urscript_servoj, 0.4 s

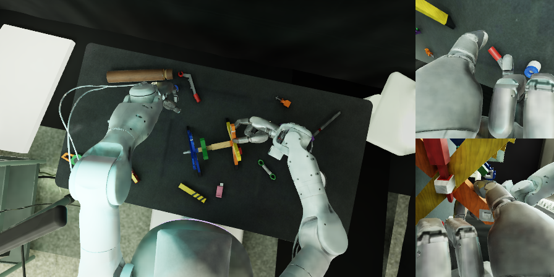R joints 58 -37 27 62 -54 44 -1, 452 -71 112, -54 82 -22, -68 -27 68, 23, tips -48 -80 197, -46 -112 198, -27 -79 96, -7 -82 91, 12 -87 82. L joints 119 -7 -84 68 5 10 1, 532 154 100, -36 -36 -86, 79 38 -48, 36, tips -53 72 196, -51 117 196, -26 78 96, -7 82 92, 11 86 82. Camera 381 10 1287, 4 1 -100, 16 -99 0
servoj([1.0053, -0.6384, 0.4711, 1.0861, -0.9394, 0.7733, -0.0217]) # right
rq_move(192) # right
set_thumb([-0.048, -0.080, 0.197]) # right
set_index([-0.046, -0.112, 0.198]) # right
set_middle([-0.027, -0.079, 0.096]) # right
set_ring([-0.007, -0.082, 0.091]) # right
set_little([0.012, -0.087, 0.082]) # right
servoj([2.0754, -0.1180, -1.4586, 1.1855, 0.0817, 0.1711, 0.0243]) # left
rq_move(159) # left
set_thumb([-0.053, 0.072, 0.196]) # left
set_index([-0.051, 0.117, 0.196]) # left
set_middle([-0.026, 0.078, 0.096]) # left
set_ring([-0.007, 0.082, 0.092]) # left
set_little([0.011, 0.086, 0.082]) # left

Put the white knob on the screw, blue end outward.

rq_move(255) # right
set_index([-0.045, -0.111, 0.198]) # right
servoj([2.0334, -0.0467, -1.5081, 1.0948, -0.1210, 0.1398, 0.1063]) # left
rq_move(150) # left
set_thumb([-0.052, 0.073, 0.195]) # left
set_index([-0.051, 0.117, 0.195]) # left
set_middle([-0.026, 0.078, 0.097]) # left
